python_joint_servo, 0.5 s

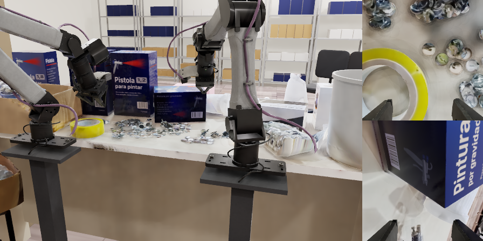R joints 29 101 72 -23 9 -80, 416 -110 157, 60 16 -78, 75 22 62, 37. L joints -30 53 32 -43 -12 -23, 206 233 120, 48 -3 -88, -8 -100 -1, 42. Camera -741 -349 392, 92 26 -30, 27 -96 0
right.servo_j([0.509, 1.764, 1.258, -0.408, 0.154, -1.399])
right.gripper.move(0.037)
left.servo_j([-0.516, 0.928, 0.564, -0.751, -0.215, -0.394])
left.gripper.move(0.042)

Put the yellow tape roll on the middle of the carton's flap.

right.servo_j([0.398, 1.544, 1.081, -0.358, 0.164, -1.413])
right.gripper.move(0.069)
left.servo_j([-0.506, 0.982, 0.346, -0.464, -0.218, -0.391])
left.gripper.move(0.050)
